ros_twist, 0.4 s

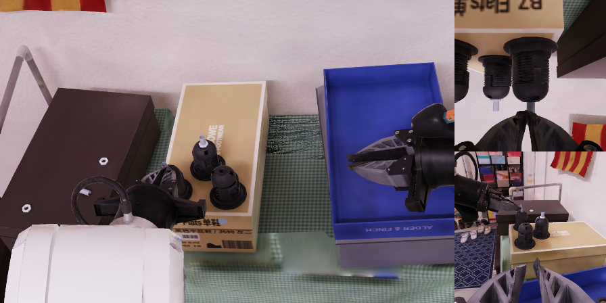R 552 -2 213, 17 93 -34, 98 -18 -1, 15. L 572 269 179, 93 1 -36, 0 100 1, 7. Camera -2 3 957, 61 18 -78, 11 -98 -14

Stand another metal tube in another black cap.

right_twist: {linear: {x: 0.000, y: 0.000, z: 0.000}, angular: {x: 0.00, y: 0.00, z: 0.00}}
right_gripper: {position: 0.015}
left_twist: {linear: {x: 0.008, y: 0.000, z: 0.000}, angular: {x: 0.02, y: 0.26, z: 0.00}}
left_gripper: {position: 0.000}
